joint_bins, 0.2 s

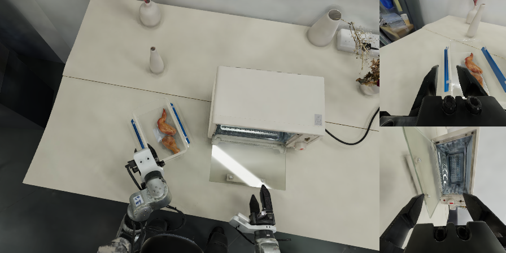R joints 28 -75 3 -50 -15 28 -15, 243 -195 96, 94 20 -29, 31 -9 95, 73. L joints -28 3 -8 -38 -46 59 90, 305 164 92, 72 53 -45, 59 -81 0, 32. Camera 157 -8 928, 28 6 -96, 20 -98 0

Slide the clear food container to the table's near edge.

129 128 126 128 129 127 128 225 131 130 126 131 132 122 123 100
